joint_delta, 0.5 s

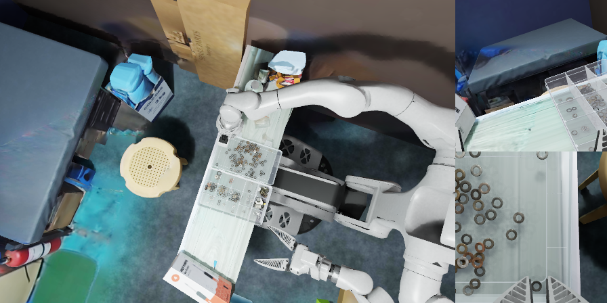R joints 12 -10 -131 -47 53 -19 62, 625 -82 26, 0 16 -99, 100 4 1, 13. L joints 167 42 -23 -165 -24 20 31, 360 269 158, 93 2 -37, -11 -95 -30, 119. Camera 556 99 1278, 4 -9 -99, -94 -34 0

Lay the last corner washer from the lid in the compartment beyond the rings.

R488502501511503503497502
